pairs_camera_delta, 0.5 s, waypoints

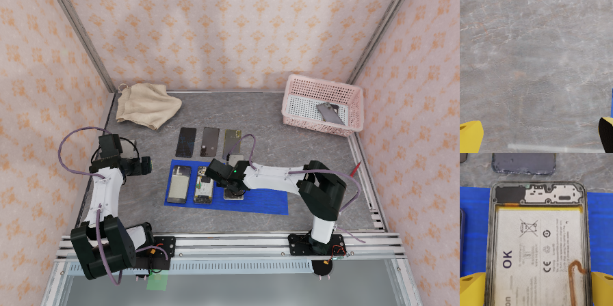R 17 98 976, 1 1 100, 100 3 -1, 76. L -357 48 934, -6 2 100, 99 -8 6, 86. Camera 945, 2 -50 -86

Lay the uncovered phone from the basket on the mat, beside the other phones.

R: position x=-17 y=+17 z=+2 rotation rx=+2.9 ry=-1.2 rz=+2.2 grip=-20 | L: position x=+0 y=+0 z=+0 rotation rx=-0.1 ry=+0.0 rz=+0.0 grip=-1
